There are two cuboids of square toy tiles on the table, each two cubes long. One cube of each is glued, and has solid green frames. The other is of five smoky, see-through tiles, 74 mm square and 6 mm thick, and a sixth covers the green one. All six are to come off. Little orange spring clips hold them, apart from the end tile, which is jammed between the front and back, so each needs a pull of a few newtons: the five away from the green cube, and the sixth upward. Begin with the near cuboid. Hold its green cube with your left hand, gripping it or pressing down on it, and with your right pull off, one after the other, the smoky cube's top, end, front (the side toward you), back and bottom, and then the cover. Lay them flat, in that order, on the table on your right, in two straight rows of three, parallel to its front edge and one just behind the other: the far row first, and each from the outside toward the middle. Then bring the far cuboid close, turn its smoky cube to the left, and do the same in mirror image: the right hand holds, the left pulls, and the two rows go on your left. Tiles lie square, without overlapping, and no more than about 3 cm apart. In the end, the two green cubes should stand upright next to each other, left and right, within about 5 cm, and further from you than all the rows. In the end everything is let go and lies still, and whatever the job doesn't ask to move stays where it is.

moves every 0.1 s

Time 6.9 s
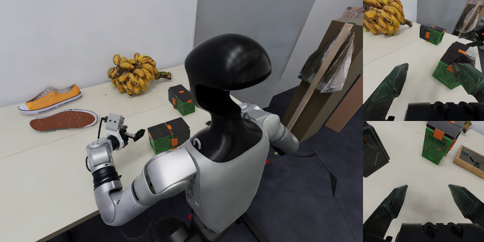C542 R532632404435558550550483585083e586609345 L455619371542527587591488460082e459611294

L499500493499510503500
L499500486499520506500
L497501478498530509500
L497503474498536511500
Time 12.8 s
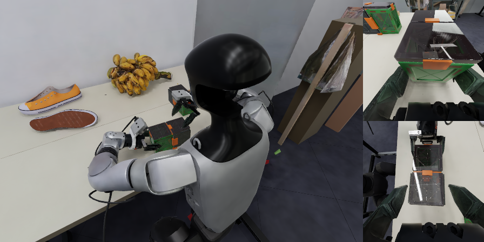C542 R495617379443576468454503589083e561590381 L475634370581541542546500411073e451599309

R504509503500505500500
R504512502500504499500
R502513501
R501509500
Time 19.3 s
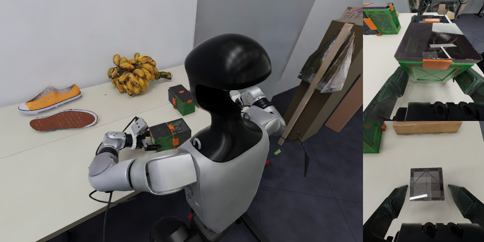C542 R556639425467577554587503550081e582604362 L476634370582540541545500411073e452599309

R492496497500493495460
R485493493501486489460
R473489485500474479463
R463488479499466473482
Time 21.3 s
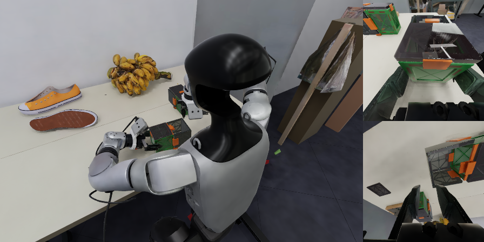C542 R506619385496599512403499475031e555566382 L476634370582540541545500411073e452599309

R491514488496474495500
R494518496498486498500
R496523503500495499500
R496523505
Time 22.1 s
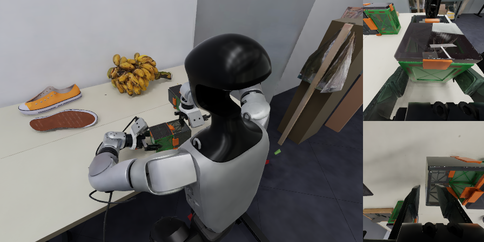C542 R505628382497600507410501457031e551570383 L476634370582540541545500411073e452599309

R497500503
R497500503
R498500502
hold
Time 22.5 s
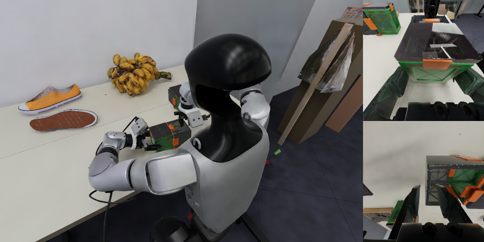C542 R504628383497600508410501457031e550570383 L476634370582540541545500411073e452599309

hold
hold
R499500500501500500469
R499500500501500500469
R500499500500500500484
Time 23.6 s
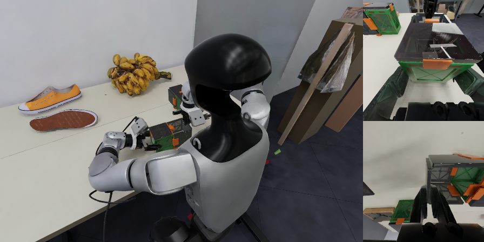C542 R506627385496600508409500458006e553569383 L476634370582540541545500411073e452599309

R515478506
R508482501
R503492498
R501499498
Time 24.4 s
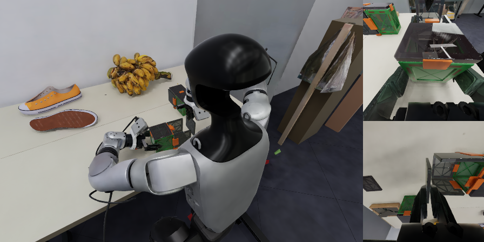C542 R509622386496600508409500458006e557567382 L476634370582540541545500411073e452599309

R511501509500517510495
R517502515500526516495
R518502518501530520495
R519503520502533521495
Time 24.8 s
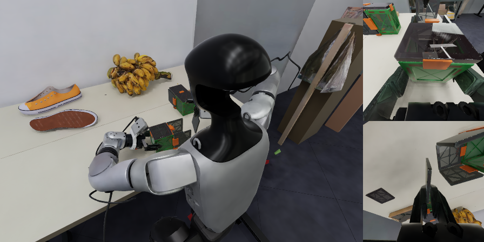C542 R517622392481597512402482490006e570567377 L476634370582540541545500411073e452599309

R518503520503533522495
R519505521505533522495
R522506522507533521495
R523508522509533520495
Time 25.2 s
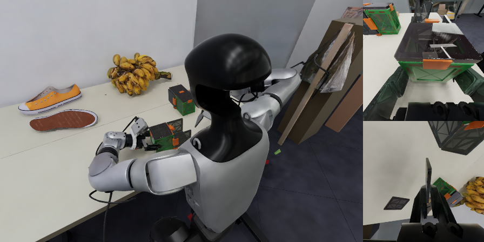C542 R524624400464589529414456528006e580566370 L476634370582540541545500411073e452599309

R524509522510533520495
R526510522511534520495
R528510523513534519495
R529511522513533517495
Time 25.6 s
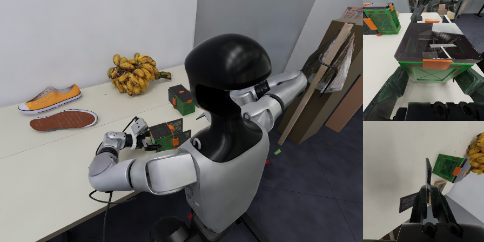C542 R531626408460573556445432549006e583567367 L476634370582540541545500411073e452599309

R530512520512531516495
R524516513508523511495
R518518509505515506495
R512519505503508502495
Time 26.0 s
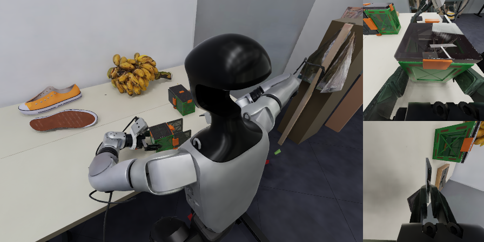C542 R537632412467562571469422554006e581571371 L476634370582540541545500411073e452599309

R508520503501504500495
R505514501
R505507500
R505505498
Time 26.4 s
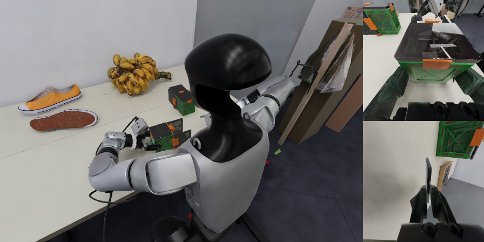C542 R537635413468561573471421553006e580573372 L476634370582540541545500411073e452599309

R504505497
R507507493499500498525
R509508489499500498525
R510507487500500498518
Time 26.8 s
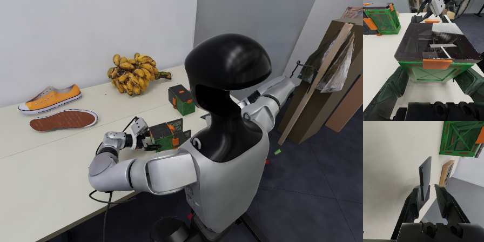C542 R539636411469561573470421554029e580574372 L476634370582540541545500411073e452599309

R508505487
R509506486
R509506487e507503494
R507504491
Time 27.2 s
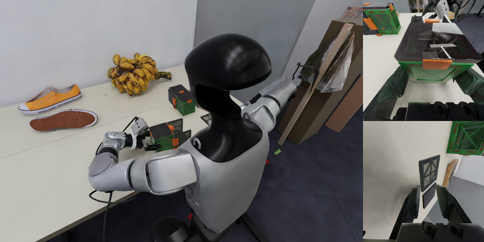C542 R543639407471563572470423556030e581575371 L476634370582540541545500411073e452599309

R500497498
R497495502502498501500
hold
hold
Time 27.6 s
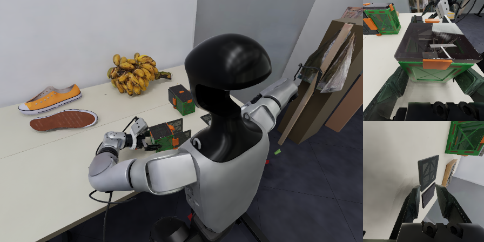C542 R542638407469561573470421554030e582575370 L476634370582540541545500411073e452599309

hold
R502501499
R502501498
hold
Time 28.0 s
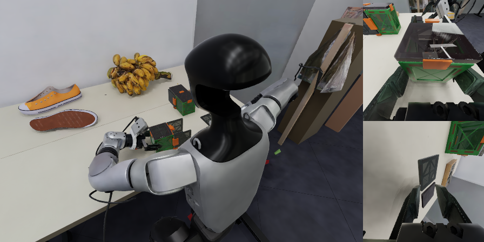C542 R543638407470561573469421554030e582574370 L476634370582540541545500411073e452599309

hold
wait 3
R501485496
R501470492499501501500
R480462494490503507500
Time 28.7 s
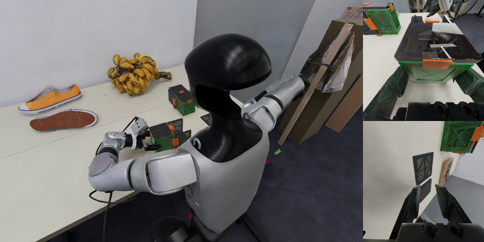C542 R543631406470562573471422555030e583570368 L476634370582540541545500411073e452599309

R458464495481504513500
R443470490472504515500
R441476484466503512500
R446485466461498505500
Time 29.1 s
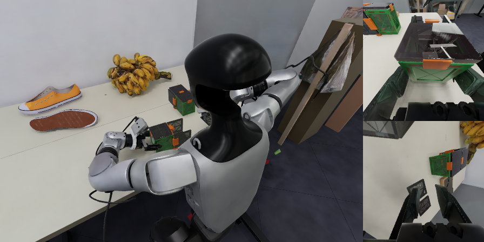C542 R522621401460577549482440578030e578567371 L476634370582540541545500411073e452599309

R455489454459494498500
R463495442460489493500
R467497438461487491500
R474501447468489492500
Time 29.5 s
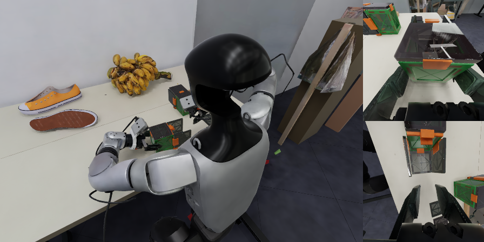C542 R509620380464593502465484592030e565568380 L476634370582540541545500411073e452599309

R478502458475491495500e468510512
R483508476486496498500e479514508
R485512488493499500500
R487514497
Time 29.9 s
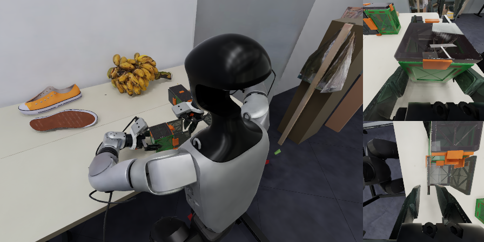C542 R505624371470594483459503591030e557572383 L476634370582540541545500411073e452599309

R488516498
R490509499
R492502501
R494497502
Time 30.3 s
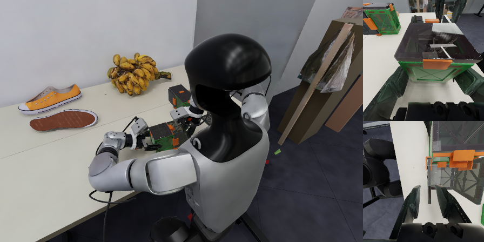C542 R503628370470594483459504591030e555575383 L476634370582540541545500411073e452599309

R495497501
R495496500
R495496500
R496496501
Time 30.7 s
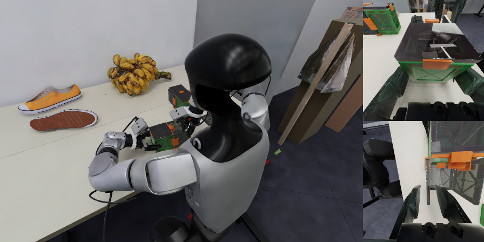C542 R502628371469594483459503591030e555575383 L476634370582540541545500411073e452599309

R497497500
R498498500
hold
hold
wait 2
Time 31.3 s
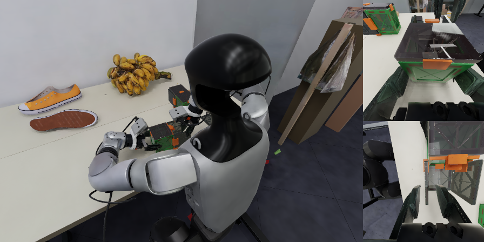C542 R502628371468593484459502591030e555575383 L476634370582540541545500411073e452599309

R500500500500499500470
R500500500500499500470
R500500500501500500484
R500500501501500500495
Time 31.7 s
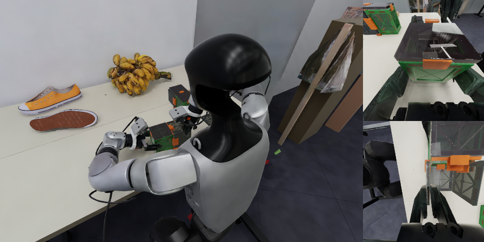C542 R502628370469593483459503591006e555575383 L476634370581541542546500411073e452599309

R500500501501500500495
R500500501501500500495
R505500503
R511500505
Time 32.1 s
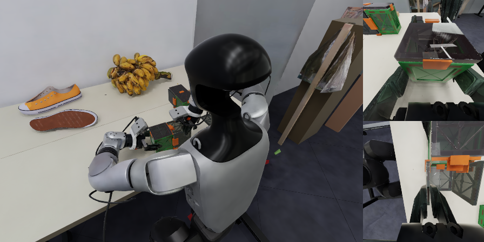C542 R502627370468593483458502591006e556574383 L476634370581541542546500411073e452599309

R515500507
R518501509
R519499508
R521497508
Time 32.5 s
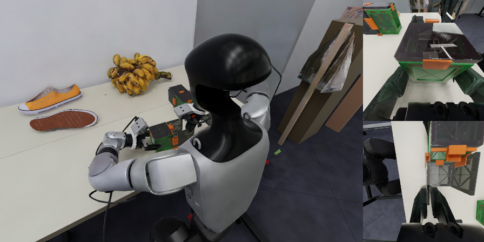C542 R507626373466593484459500591006e562572382 L476634370581541542546500411073e452599309

R521490508
R517482505
R510487501
R505495499
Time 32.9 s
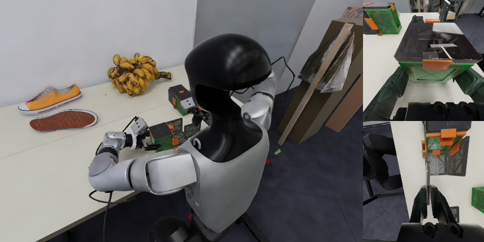C542 R512622376468593486460500592006e567569379 L476634370581541542546500411073e452599309

R501500497
hold
hold
hold
R510501516509500501495
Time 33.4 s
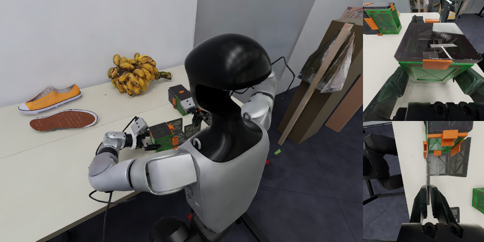C542 R512621377467594486460499592006e568569378 L476634370581541542546500411073e452599309

R519502532520500501495
R523505543530499505495
R521508545535497509495
R512511537535493515495
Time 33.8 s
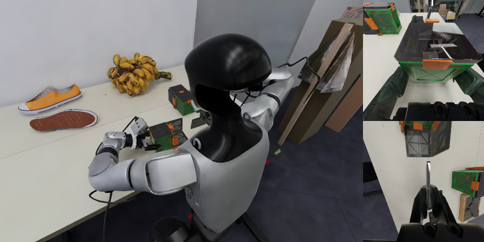C542 R520623390463592514462471588006e577567373 L476634370581541542546500411073e452599309

R501510529535489519495
R493511520531487522495
R491511516529487522495
R493513511521490516495
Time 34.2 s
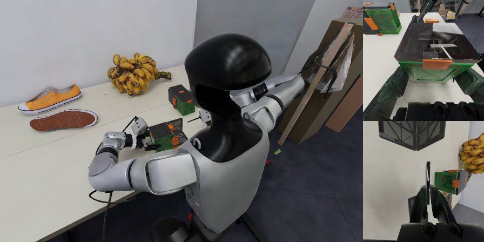C542 R520629399438566542466429562006e583569368 L476634370581541542546500411073e452599309

R497515508514494511495
R499517503507497505495
R502519501503499502495
R503513500
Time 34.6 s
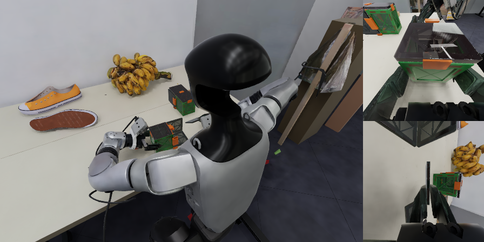C542 R519634402431557545469421553006e582574370 L476634370581541542546500411073e452599309

R503508500
R503504499
R503504498
R505506494499501499525
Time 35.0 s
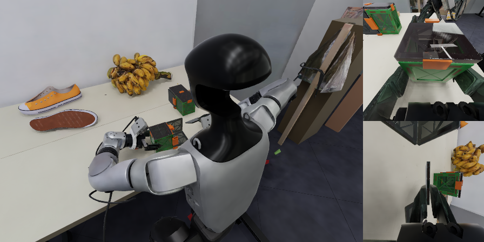C542 R519635402431556546470420553009e581575371 L476634370581541542546500411073e452599309

R508508490499501499525
R508507487499500499518
R508506486
R508506487
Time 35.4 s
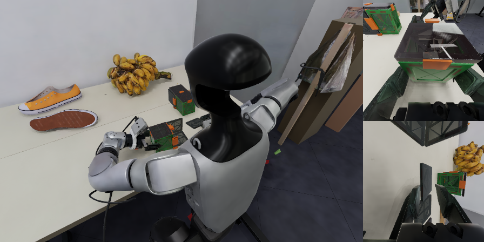C542 R521637398431557545469421553030e582575370 L476634370581541542546500411073e452599309

R508506487
R506504491
R504503495
R503502497
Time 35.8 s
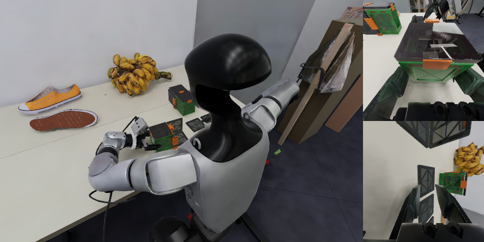C542 R522637396431557545470421553030e583575370 L476634370581541542546500411073e452599309

R503502497
R503502497
R503503497
R502502498
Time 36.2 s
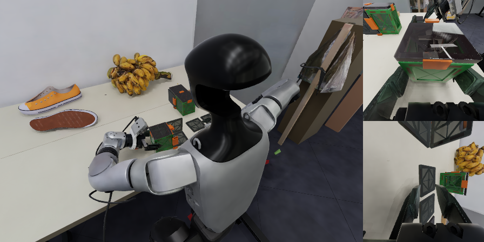C542 R523638396432557545469421553030e583575369 L476634370581541542546500411073e452599309

hold
hold
hold
hold
R501485496499501500500
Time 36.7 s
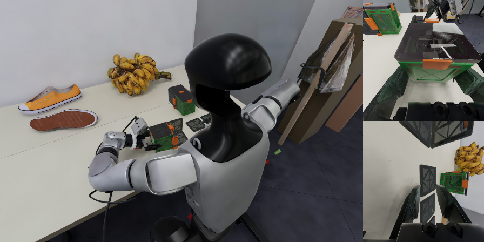C542 R523637395432557545469421553030e583574369 L476634370581541542546500411073e452599309

R502469492
R483458497487502501500
R463458502476502502500
R447461505465503499500
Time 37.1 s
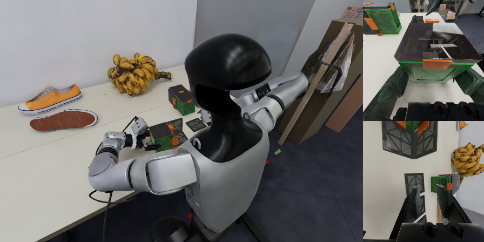C542 R516623395433564537470431565030e582568368 L476634370581541542546500411073e452599309

R446466506459505493500
R456481498457506481500
R469493491457505472500
R482504488466504472500
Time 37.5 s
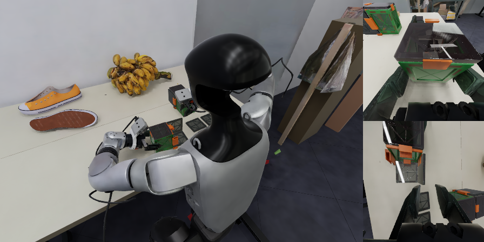C542 R499618392452588499458478588030e564570380 L476634370581541542546500411073e452599309

R488508491474505477500
R493514495485504486500e467509506
R491515499494503494500
R489514501
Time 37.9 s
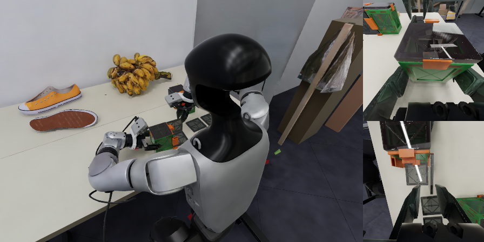C542 R497625388470594483459504591030e551573384 L476634370581541542546500411073e452599309

R486512500
R489506501
R491498502
R492493502
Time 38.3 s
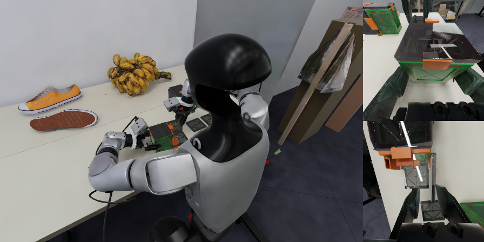C542 R496629388470594483460504592030e550576384 L476634370581541542546500411073e452599309

R492493502
R492493501
R492493501
R494494501
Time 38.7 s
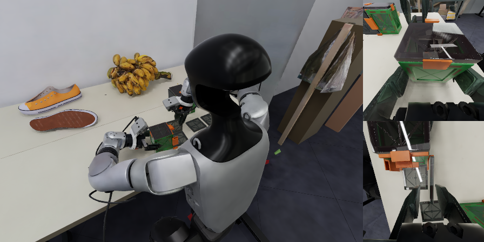C542 R495629388469594483460503592030e549576384 L476634370581541542546500411073e452599309

R496495501
R498497500
hold
hold
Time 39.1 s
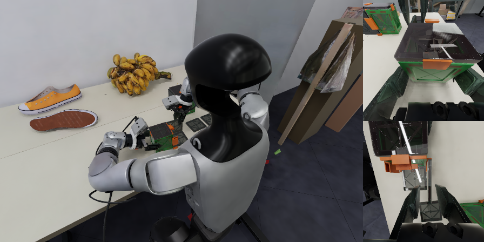C542 R494628388468593484460502592030e549576384 L476634370581541542546500411073e452599309

hold
R499500501499498500500
R498501503499497500500
R498501504500498499470
R500502502501499499470
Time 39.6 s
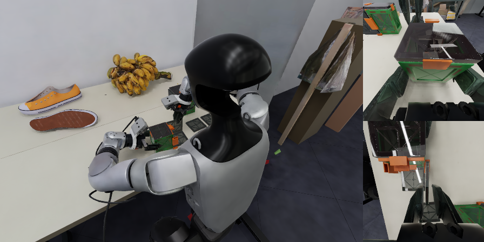C542 R493628389468593482457502590012e548576384 L476634370581541542546500411073e452599309

R501501501501500499484
R502501501500500500495
R502501502500500500495
R502501501500500499495
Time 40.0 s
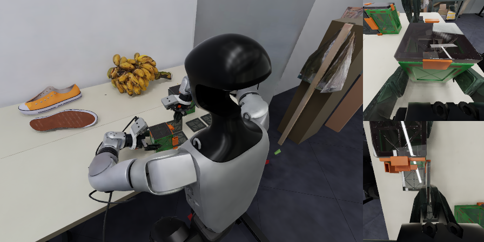C542 R493628389468593482457503590006e548575384 L476634370581541542546500411073e452599309

R508501504
R515501507
R520500510
R522500511
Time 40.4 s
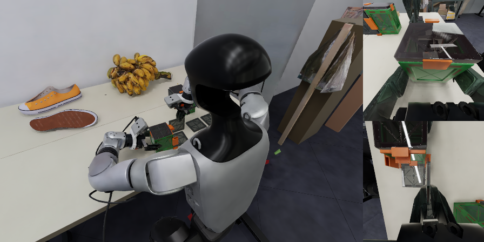C542 R497627391467593482456502590006e552575384 L476634370581541542546500411073e452599309

R521490511
R518480508
R508483501
R503493499
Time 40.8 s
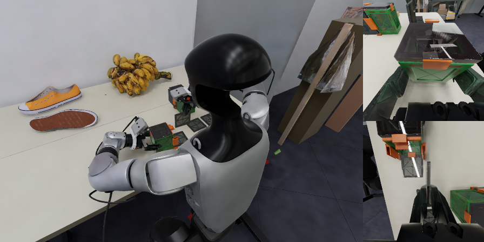C542 R502622395468593484459501591006e556572383 L476634370581541542546500411073e452599309

R501499498
hold
hold
hold
R514501506507498507495
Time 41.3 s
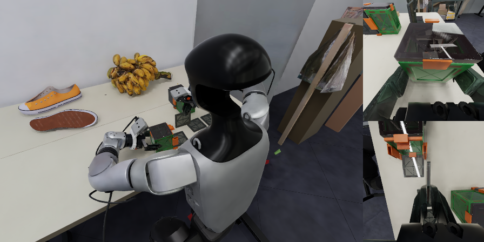C542 R503622394468593484458501591006e559571382 L476634370581541542546500411073e452599309

R528502513515495513495
R543502519524491521495
R544501519529486526495
R548499518531486527495
